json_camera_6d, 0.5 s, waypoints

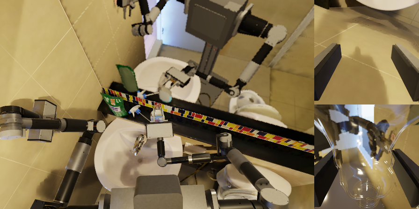R 6 34 1099, -7 -95 29, -100 6 -3, 42. L -442 99 834, -2 27 96, 1 96 -27, 43. Camera 1153, -1 -49 -87
{"right": {"position": [0.006, 0.034, 1.099], "rotation": [-0.013, 0.292, 0.956, -0.997, 0.064, -0.033], "gripper": 0.042}, "left": {"position": [-0.442, 0.099, 0.834], "rotation": [1.000, 0.001, 0.024, 0.005, 0.962, -0.272], "gripper": 0.043}}

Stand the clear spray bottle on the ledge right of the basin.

{"right": {"position": [0.005, 0.028, 1.088], "rotation": [-0.014, 0.292, 0.956, -0.997, 0.063, -0.034], "gripper": 0.035}, "left": {"position": [-0.442, 0.099, 0.834], "rotation": [1.000, 0.000, 0.025, 0.007, 0.962, -0.272], "gripper": 0.044}}
